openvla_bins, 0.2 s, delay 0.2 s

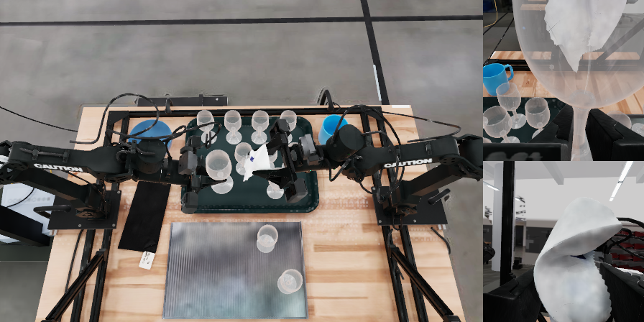R 29 4 694, -95 7 -31, -19 -91 37, 39. L -47 40 795, 95 13 30, 1 91 -42, 8. Camera 1047, -1 -42 -91

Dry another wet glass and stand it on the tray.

124 126 125 128 128 127 112 128 128 128 126 131 119 0
